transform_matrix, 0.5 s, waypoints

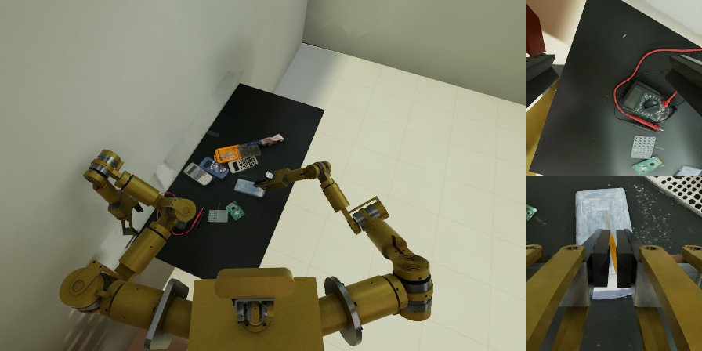R 594 -11 53, 28 60 -75, 91 -41 0, 5. L 343 495 178, -1 -1 -100, 100 2 -1, 91. Camera -113 -6 1324, 51 -2 -86, -3 -100 1
right matrix: 0.306 0.911 0.276 0.594 0.682 -0.412 0.604 -0.011 0.664 0.003 -0.748 0.053; gripper: 0.005
left matrix: -0.022 1.000 -0.010 0.343 1.000 0.022 -0.011 0.495 -0.011 -0.011 -1.000 0.178; gripper: 0.091

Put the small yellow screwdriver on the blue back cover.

right matrix: 0.301 0.914 0.272 0.587 0.682 -0.405 0.609 0.000 0.666 0.002 -0.746 0.042; gripper: 0.000
left matrix: -0.022 1.000 -0.010 0.343 1.000 0.022 -0.010 0.495 -0.010 -0.010 -1.000 0.178
